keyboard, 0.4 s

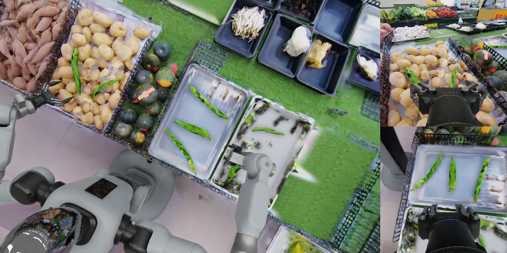R 181 1169 -53, -26 95 15, 34 -5 94, 51. L -623 1198 267, 64 56 53, 64 -1 -76, 102. Camera 1354, 0 100 6, 100 0 0

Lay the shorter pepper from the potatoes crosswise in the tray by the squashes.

L> d65 f83 w22 i1 e7 j4
